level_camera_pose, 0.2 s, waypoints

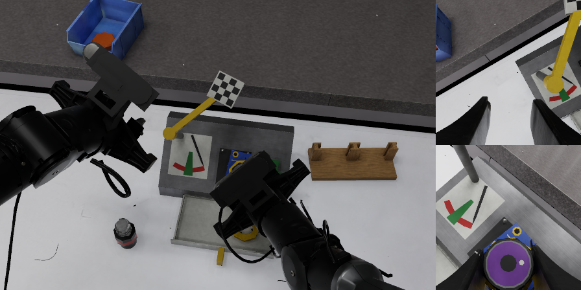R 40 631 393, -32 42 85, 78 -39 49, 34. L -128 518 419, 24 65 72, 77 33 -55, 33. Camera 758, 0 81 58, 100 0 0
R510658348468542585578461549034 L468630355524565572577533445033

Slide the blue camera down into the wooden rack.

R519649346478537590589470534000 L468630355524565572577533445034
